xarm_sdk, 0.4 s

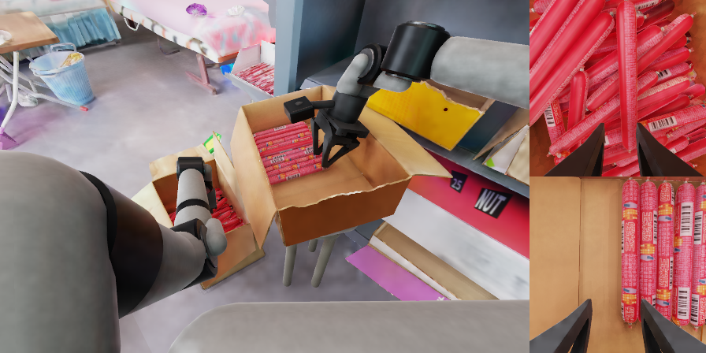R 457 -60 512, -14 26 -95, 97 24 -8, 39. L 558 250 186, 22 0 -98, 17 -98 4, 25. Base. Camera 64 58 864, 69 0 -72, -1 -100 0
right.set_servo_cartesian([456.8, -59.7, 512.1, -175.3, -16.6, 102.7])
right.set_gripper_position(369)
left.set_servo_cartesian([558.0, 249.5, 185.9, 177.8, -12.5, 10.3])
left.set_gripper_position(237)
base.move(0.0, 0.0, 0.0)

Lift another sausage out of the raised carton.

right.set_servo_cartesian([456.7, -59.8, 512.2, -175.3, -16.6, 102.6])
right.set_gripper_position(381)
left.set_servo_cartesian([550.7, 245.5, 199.7, 177.5, -12.7, 10.9])
left.set_gripper_position(253)
